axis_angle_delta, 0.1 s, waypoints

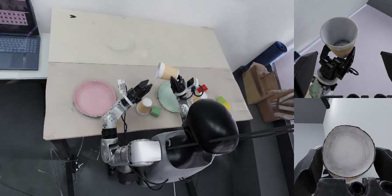R 304 -31 259, 33 61 72, 94 -29 -18, 56. L 274 69 226, 44 -70 56, -67 16 72, 82. Camera -80 304 806, 42 -32 -85, -14 -95 29

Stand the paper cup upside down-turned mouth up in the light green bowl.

right position: -0.7 1.4 0.3; rotation: 0.45 -0.63 0.63 3.1; gripper: 5.3
left position: -0.2 0.0 -0.3; rotation: -0.40 0.88 -0.26 0.8; gripper: 8.3
